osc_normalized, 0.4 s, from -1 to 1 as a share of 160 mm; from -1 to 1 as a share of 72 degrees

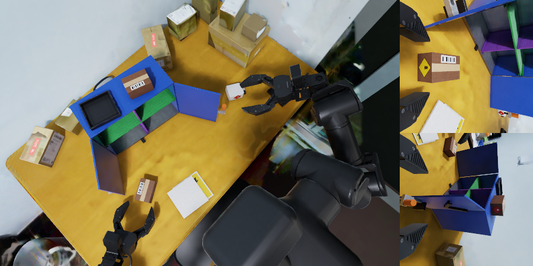R 327 -360 220, 65 65 -40, 70 -71 -1, 88. L 347 162 43, 43 -75 -51, -86 -50 0, 88. Camera 163 26 1028, 21 -22 -95, -73 -69 0

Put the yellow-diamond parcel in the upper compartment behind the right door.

[0.000, 0.000, 0.000, 0.000, 0.000, 0.000, -0.64, 0.054, -0.110, -0.072, 0.000, 0.000, 0.000, -0.63]
